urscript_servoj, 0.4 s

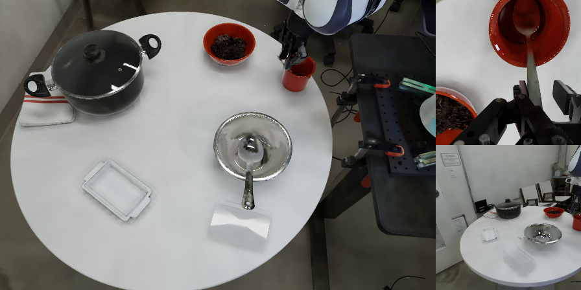R joints -37 19 15 -152 27 177 -65, 392 -169 121, 13 6 -99, -27 96 2, 36. Camera 539 467 814, 3 -46 -89, -100 -7 1
servoj([-0.6460, 0.3248, 0.2577, -2.6606, 0.4716, 3.0921, -1.1419])
rq_move(152)

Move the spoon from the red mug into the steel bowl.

servoj([-0.6784, 0.3444, 0.2913, -2.6546, 0.4997, 3.1294, -1.1715])
rq_move(255)
